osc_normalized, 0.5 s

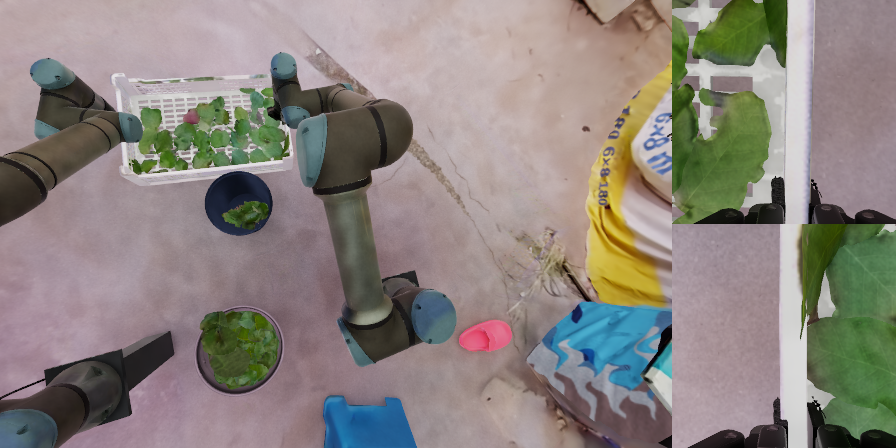R 733 -229 157, -1 0 -100, 7 100 0, 14. L 772 333 160, 0 -1 -100, 7 100 -1, 14. Camera 197 -120 1195, 9 -20 -98, -23 -96 17

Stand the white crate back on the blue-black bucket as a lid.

[0.001, 0.000, 0.186, 0.000, 0.000, 0.000, 1.00, 0.002, -0.001, 0.187, 0.000, 0.000, 0.000, 1.00]
